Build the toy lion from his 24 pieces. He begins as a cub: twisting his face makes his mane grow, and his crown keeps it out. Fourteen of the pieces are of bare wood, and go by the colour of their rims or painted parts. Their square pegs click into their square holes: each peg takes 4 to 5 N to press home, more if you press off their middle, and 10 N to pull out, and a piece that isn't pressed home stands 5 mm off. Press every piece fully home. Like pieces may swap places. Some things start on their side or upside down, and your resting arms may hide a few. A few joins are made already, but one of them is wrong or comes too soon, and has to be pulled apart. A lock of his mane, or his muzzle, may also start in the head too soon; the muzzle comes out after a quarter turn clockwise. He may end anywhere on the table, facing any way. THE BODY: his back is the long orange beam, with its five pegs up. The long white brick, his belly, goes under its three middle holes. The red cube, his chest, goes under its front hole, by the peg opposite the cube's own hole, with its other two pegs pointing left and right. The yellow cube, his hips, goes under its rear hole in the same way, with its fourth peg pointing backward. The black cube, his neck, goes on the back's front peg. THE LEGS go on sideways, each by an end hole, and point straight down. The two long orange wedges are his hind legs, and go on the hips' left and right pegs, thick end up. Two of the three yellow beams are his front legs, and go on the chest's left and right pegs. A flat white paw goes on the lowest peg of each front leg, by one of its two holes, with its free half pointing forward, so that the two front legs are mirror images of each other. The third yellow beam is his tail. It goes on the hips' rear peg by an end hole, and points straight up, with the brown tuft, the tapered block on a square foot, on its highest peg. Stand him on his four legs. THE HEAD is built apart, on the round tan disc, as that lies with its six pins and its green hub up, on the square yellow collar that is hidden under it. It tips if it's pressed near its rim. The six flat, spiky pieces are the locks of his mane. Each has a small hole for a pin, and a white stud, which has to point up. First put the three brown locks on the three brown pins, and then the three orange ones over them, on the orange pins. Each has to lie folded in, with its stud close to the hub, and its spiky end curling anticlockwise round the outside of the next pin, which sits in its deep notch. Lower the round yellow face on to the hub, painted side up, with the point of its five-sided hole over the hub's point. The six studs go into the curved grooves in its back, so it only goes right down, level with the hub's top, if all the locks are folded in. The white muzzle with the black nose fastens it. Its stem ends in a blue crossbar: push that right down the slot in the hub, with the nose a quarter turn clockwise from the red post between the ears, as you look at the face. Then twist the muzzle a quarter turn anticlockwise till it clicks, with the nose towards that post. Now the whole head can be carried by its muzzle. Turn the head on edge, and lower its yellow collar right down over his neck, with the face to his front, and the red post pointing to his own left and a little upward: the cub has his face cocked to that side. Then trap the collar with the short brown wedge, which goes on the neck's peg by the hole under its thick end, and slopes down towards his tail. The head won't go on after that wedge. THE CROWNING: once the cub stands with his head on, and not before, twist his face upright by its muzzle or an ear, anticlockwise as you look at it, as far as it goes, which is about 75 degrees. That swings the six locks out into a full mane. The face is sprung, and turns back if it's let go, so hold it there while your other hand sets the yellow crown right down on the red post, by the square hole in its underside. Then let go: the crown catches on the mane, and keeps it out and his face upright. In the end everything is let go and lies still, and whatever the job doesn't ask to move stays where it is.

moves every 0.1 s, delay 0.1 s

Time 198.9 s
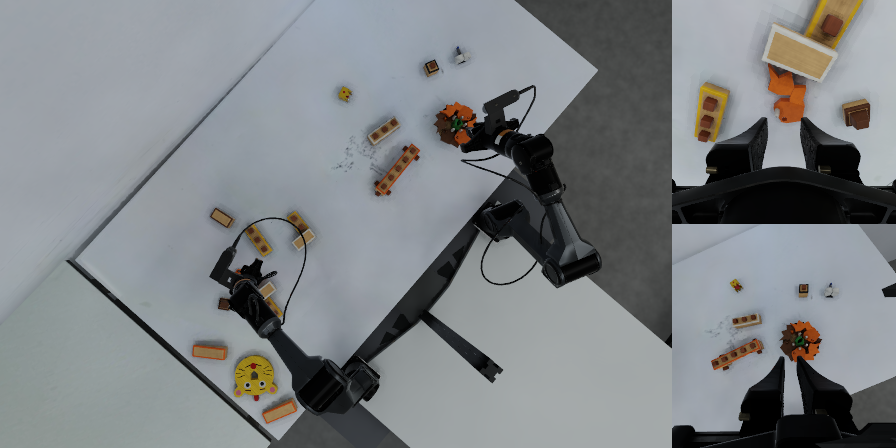C587 R577787324472588538589508546015 L434823227479596518453506412033

R497515501507489500500 L497496504
R497511501506492501500 L498496503
R498508501506494501500 L498496503
R499507502505495501500 L498496503
R499507502505495501500 L498496503
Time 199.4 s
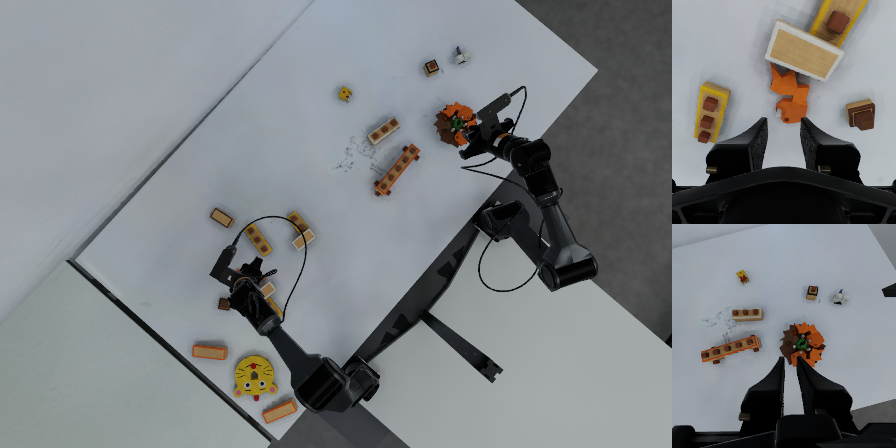C587 R577793323468586539582504557015 L434824227479596518453506412033

R499507501505495501500 L498496503
R499508501506496501500 L498496503
R499506501505497501500 L498496503
R500503502504499501500 L498496503
R500500501 L499497502
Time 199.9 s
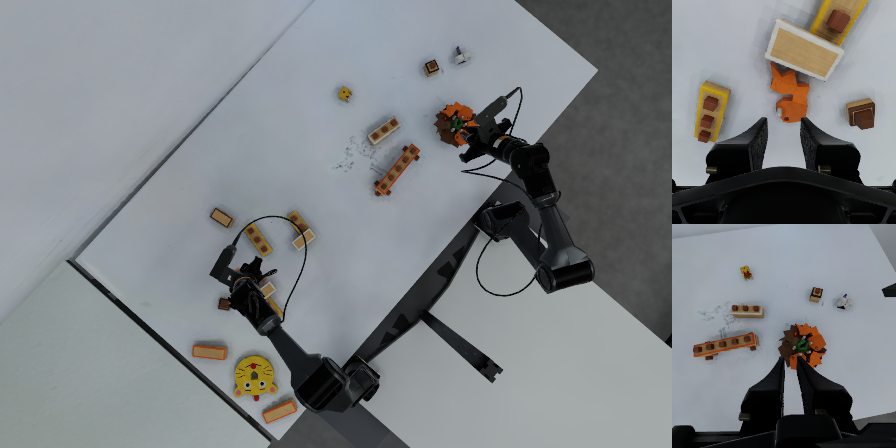C587 R577797323466585540577501563015 L433823228478596518453506412033

L499498501
L500498501
hold
hold
hold
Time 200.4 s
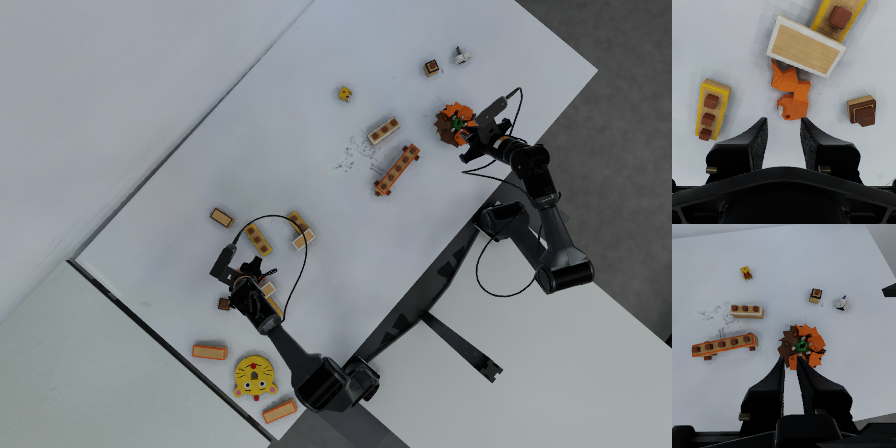C587 R577797323466584542577500563015 L433823228477596518453505412033

hold
hold
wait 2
L499502500
L499505500
L498508500
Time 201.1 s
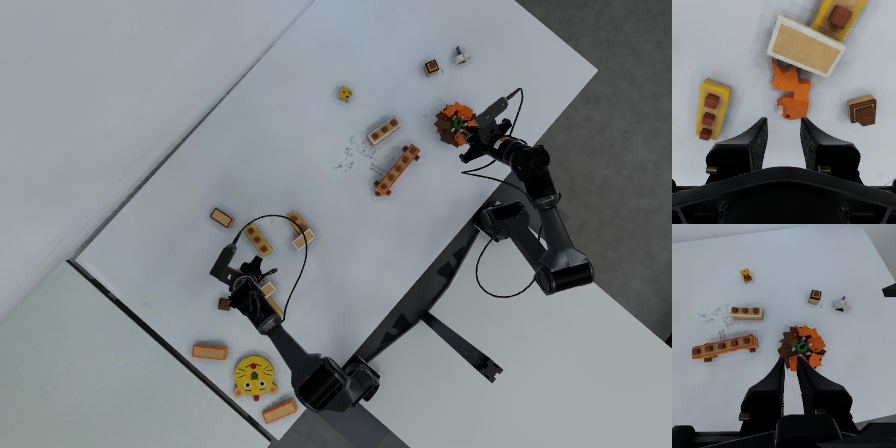C587 R577796323465584543578500563015 L433823228477596518453505412033

L499511500
L499514499
L500513498
L500513498
L501513497
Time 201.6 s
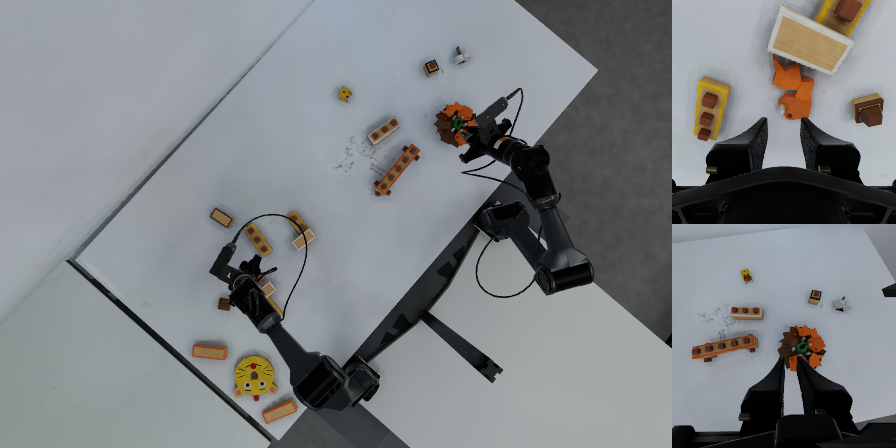C587 R577796323465584543578500563015 L432825229476595519452506412033

L500514497
L500515497
L500516497
L500513497
L500513497
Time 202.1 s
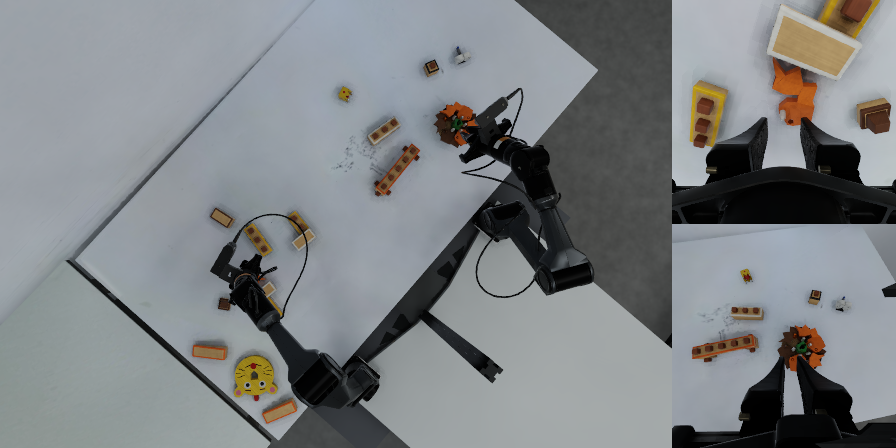C587 R577796323465584543578500563015 L432828230476595519452506412033

L500513497
L500513496
L500513496
L500514496
L500512496
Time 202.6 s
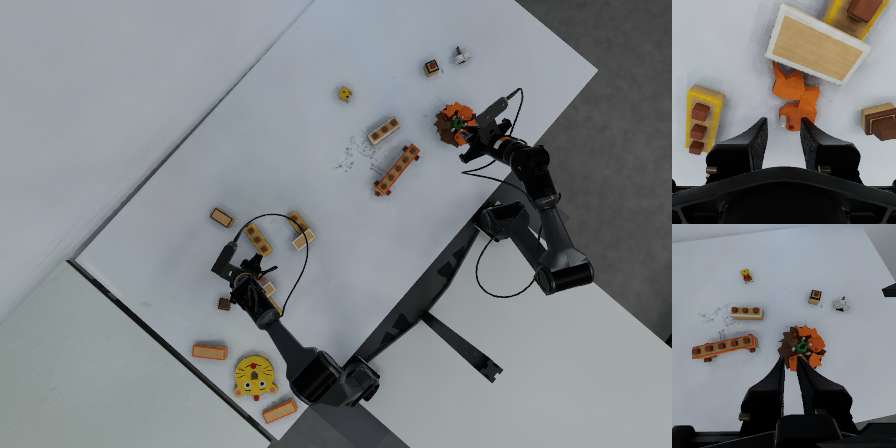C587 R577796323465584543578500563015 L431831230476595520452506412033

L500512496
L500512496
L500511496
L500509495
L500507495
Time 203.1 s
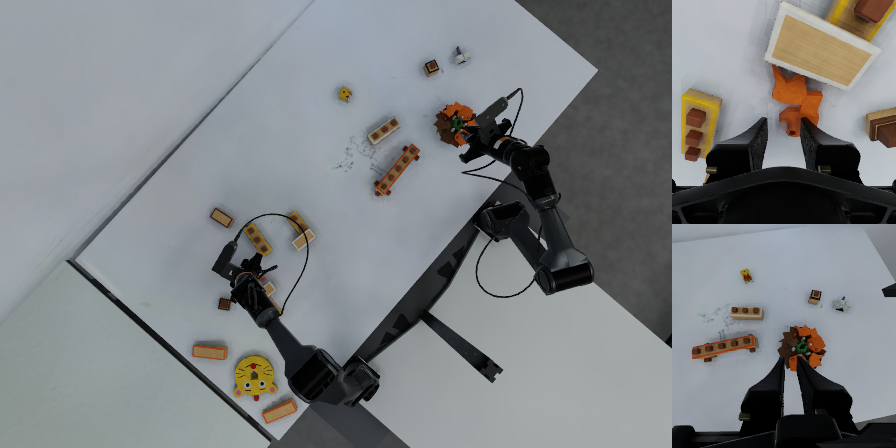C587 R577796323465584543578500563015 L431833230476595520452506412033

L500507495
L501507495
L501506495
L500506495
L500506495
L501506495
L501506495
L500506495
L500506495
L501506495
L501506495
L501506495
L500506495
L500506495
L500505496
L500504496
L500504496
L500503497
L500503497
L500503497
L500503497
L500503497
L501503497
L502504496
L502504496499499499466
L502504496499499499466
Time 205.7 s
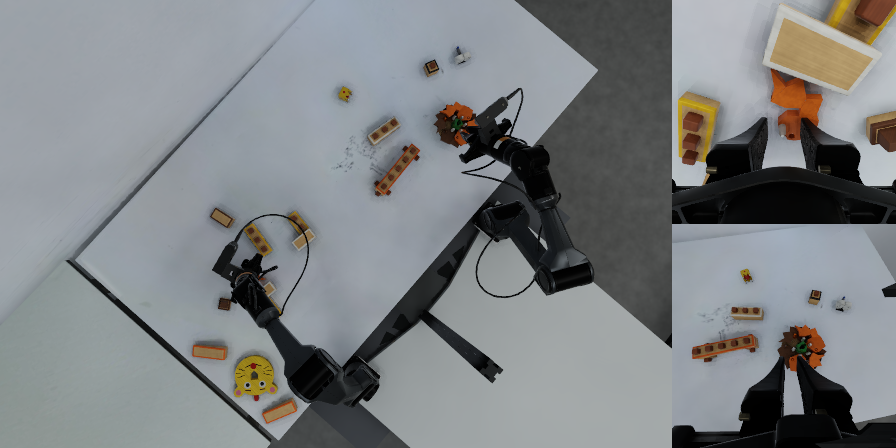C587 R577796323465584543578500563015 L431834230476595519453506412026

L503504498499500499481
L504504499499500499494
L504504499499500499494
L504504499499500499494
L504504499
L504504499
L504504499
L504504499
L504504499
L504504499
L505504499
L504504499
L508492503498502498494
L511479507498504498494
L519473516498509499494
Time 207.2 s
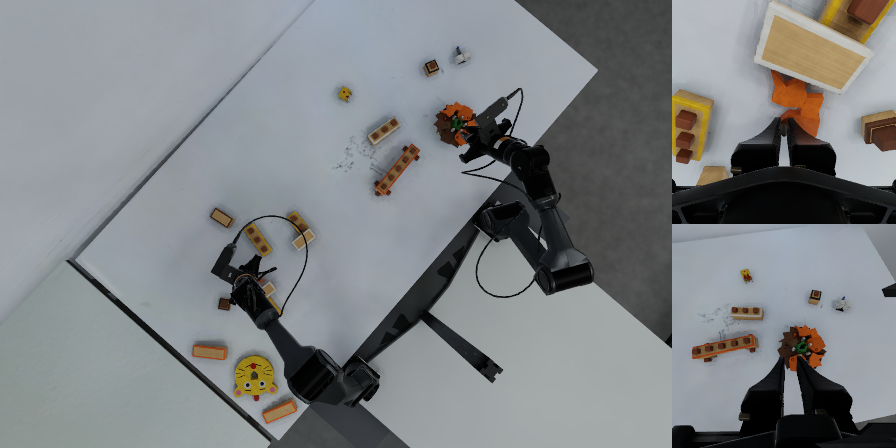C587 R577796323465584543578500563015 L431834229476595518453505412006

L525468527500513500494
L524469530502513501494
L528471531502514501494
L531473531502515500494
L534474533502516500494
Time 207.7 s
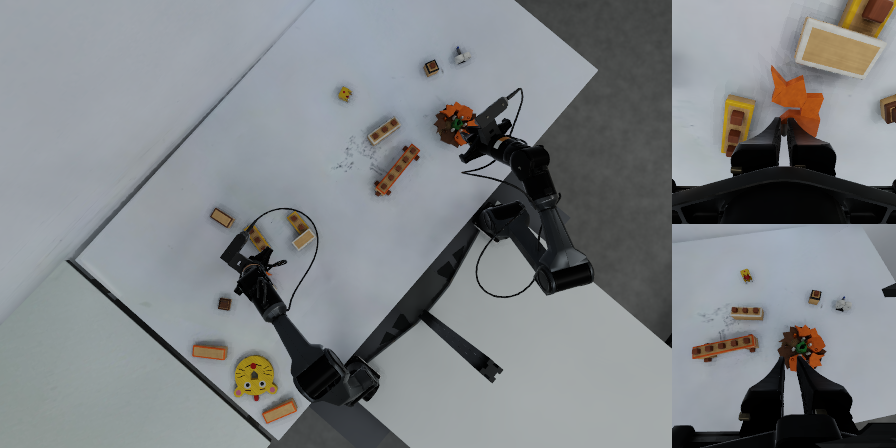C587 R577796323465584543578500563015 L439827237480596518441503420006

L536473532503517500494
L538473531503517500494
L539472529503517500494
L540473528503517500494
L542473526503517499494
